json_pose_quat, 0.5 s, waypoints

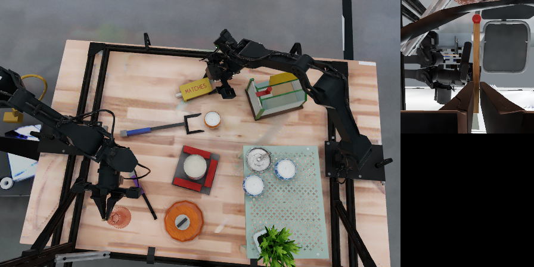R 241 27 19, -23 58 -78, -91 -40 -3, 58. L -248 281 177, -96 2 -28, -2 -100 0, 5. Camera -200 25 1005, 25 2 -97, 9 -100 1
{"right": {"position": [0.241, 0.027, 0.019], "rotation": [0.190, -0.794, 0.511, 0.269], "gripper": 0.058}, "left": {"position": [-0.248, 0.281, 0.177], "rotation": [0.005, -0.801, 0.008, 0.598], "gripper": 0.005}}

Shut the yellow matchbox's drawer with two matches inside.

{"right": {"gripper": 0.046}, "left": {"position": [-0.249, 0.281, 0.175], "rotation": [0.006, -0.801, 0.007, 0.598], "gripper": 0.000}}
